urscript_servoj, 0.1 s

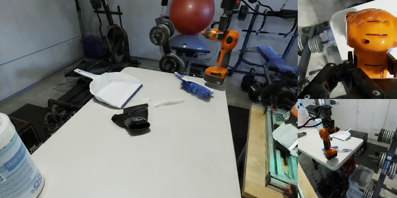R joints -33 -26 14 -132 7 106 -20, 402 -114 260, -1 1 -100, 4 100 1, 52. Camera 303 751 437, 39 -73 -55, -87 -49 4
servoj([-0.5675, -0.4586, 0.2370, -2.3036, 0.1292, 1.8575, -0.3571])
rq_move(104)

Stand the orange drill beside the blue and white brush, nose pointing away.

servoj([-0.5494, -0.4690, 0.2465, -2.3558, 0.1321, 1.9061, -0.3812])
rq_move(219)
